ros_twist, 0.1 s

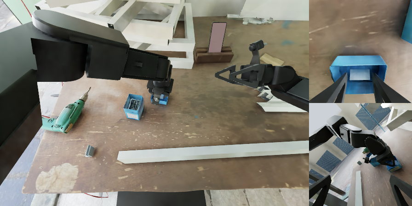R 523 -203 210, 1 100 -1, 70 -1 -71, 99. L 570 8 28, 0 1 -100, 22 97 1, 42. Base. Camera 217 25 560, 51 1 -86, 0 -100 -2

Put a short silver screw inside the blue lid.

right_twist: {linear: {x: 0.000, y: 0.000, z: 0.000}, angular: {x: 0.00, y: 0.00, z: 0.00}}
right_gripper: {position: 0.100}
left_twist: {linear: {x: 0.000, y: 0.000, z: 0.000}, angular: {x: 0.02, y: 0.00, z: 0.01}}
left_gripper: {position: 0.047}
cmd_vel: {linear: {x: 0.000, y: 0.000}, angular: {z: 0.00}}
